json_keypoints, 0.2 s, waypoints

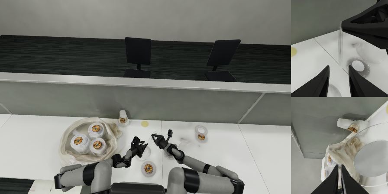R 417 -61 256, 69 69 -23, 2 -34 -94, 4. L 370 -7 219, 69 -68 -26, -66 -73 17, 28. Camera -101 -22 1197, 69 3 -72, 6 -100 2
{"right": {"points": [334.3, -143.4, 283.3, 417.0, -57.1, 266.8, 417.4, -65.3, 244.2]}, "left": {"points": [287.8, 74.6, 250.1, 354.8, -24.1, 222.9, 386.2, 11.1, 214.8]}}

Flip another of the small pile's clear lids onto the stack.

{"right": {"points": [335.5, -144.1, 284.3, 418.5, -58.9, 265.5, 418.8, -65.6, 246.7]}, "left": {"points": [289.5, 75.2, 252.0, 356.3, -24.0, 225.3, 388.8, 12.4, 216.9]}}
